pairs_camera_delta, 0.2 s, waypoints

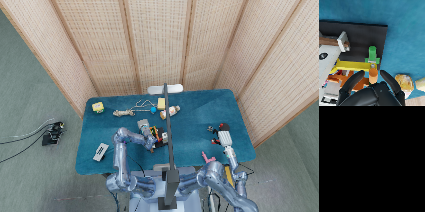R 385 214 1299, -73 6 68, -6 -100 3, 26, tips -30 99 110, -51 118 133, -52 87 95, -55 85 65, -70 83 53. L -89 185 1454, 51 43 75, -30 -72 62, 28, tips 21 100 115, 44 119 138, 38 76 82, 48 74 63, 62 70 51. Camera 1406, -1 -54 -84

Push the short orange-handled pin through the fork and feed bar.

R: position x=+0 y=+0 z=+0 grip=+5 thumb thumb_x=+0 thumb_y=+0 thumb_z=+0 index index_x=+0 index_y=-1 index_z=+0 | L: position x=-13 y=+2 z=+0 rotation rx=+0.1 ry=-1.0 rz=-0.2 grip=+6 thumb thumb_x=+0 thumb_y=+0 thumb_z=-1 little little_x=+0 little_y=+0 little_z=+0
